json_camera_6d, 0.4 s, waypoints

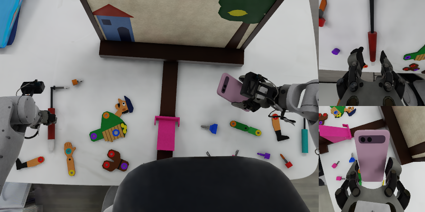R 255 -45 955, -72 -12 68, 34 -92 19, 82. L -395 51 1028, 0 16 99, 100 -5 1, 45. Camera 1072, 0 -17 -99
{"right": {"position": [0.255, -0.045, 0.955], "rotation": [-0.601, -0.370, -0.708, 0.338, -0.921, 0.194], "gripper": 0.082}, "left": {"position": [-0.395, 0.051, 1.028], "rotation": [-0.051, -0.986, 0.157, 0.999, -0.050, 0.011], "gripper": 0.045}}

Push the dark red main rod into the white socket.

{"right": {"position": [0.221, -0.015, 0.946], "rotation": [-0.619, -0.141, -0.773, 0.044, -0.988, 0.145], "gripper": 0.041}, "left": {"position": [-0.393, 0.051, 1.029], "rotation": [-0.050, -0.986, 0.161, 0.999, -0.049, 0.011], "gripper": 0.044}}
